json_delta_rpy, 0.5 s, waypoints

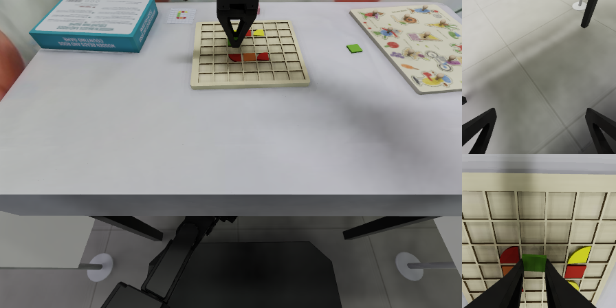R 622 15 32, 1 1 -100, 100 2 1, 23. L 445 44 -377, 68 -37 -63, -56 -82 -12, 99. Base. Camera 217 26 274, 49 0 -87, -1 -100 -1

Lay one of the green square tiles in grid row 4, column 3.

{"right": {"position": {"x": -1.5, "y": 0.2, "z": -4.4}, "rotation": {"roll": 0.1, "pitch": 0.4, "yaw": 0.0}, "grip": 0.19}, "left": {"position": {"x": 0.0, "y": 0.2, "z": -0.1}}}
